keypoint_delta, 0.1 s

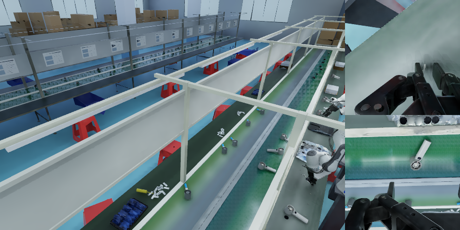R 1542 1057 1830, -36 89 27, -64 -2 -77, 88. L 1252 1428 1286, 31 95 -7, -91 28 -29, 22. Camera 1449, 0 49 87, 100 0 0

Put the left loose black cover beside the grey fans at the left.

L498470525465508498512500506
